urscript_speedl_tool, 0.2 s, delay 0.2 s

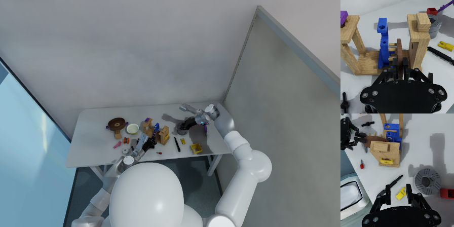R 93 943 655, -60 78 20, 37 5 93, 28. L -102 1040 620, 49 26 83, 86 -1 -50, 7. Camera 1142, 1 78 63, 100 -1 0

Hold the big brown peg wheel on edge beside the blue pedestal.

speedl(in_tool([0.000, 0.000, 0.000, 0.00, 0.00, 0.00]), a=5) # right
rq_move(156) # right
speedl(in_tool([0.009, -0.001, 0.033, 0.00, 0.00, 0.00]), a=5) # left
rq_move(255) # left
